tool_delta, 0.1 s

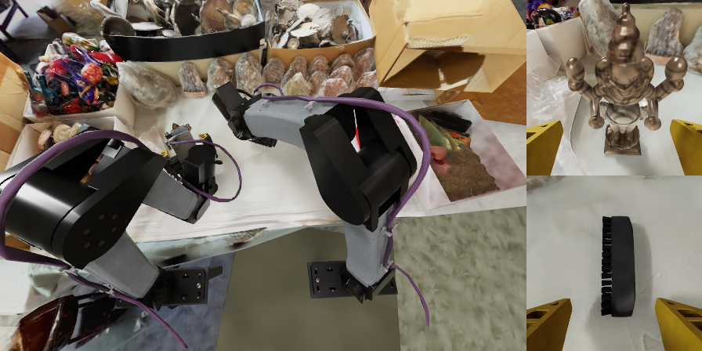R 2 537 369, 21 82 53, 94 -1 -34, 71. L -219 515 303, -50 27 82, 86 2 51, 93. Camera 568, 2 93 38, 100 -2 0

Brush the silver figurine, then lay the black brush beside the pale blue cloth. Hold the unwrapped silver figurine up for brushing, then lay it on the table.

R501503514500500499499 L503508514495500501500
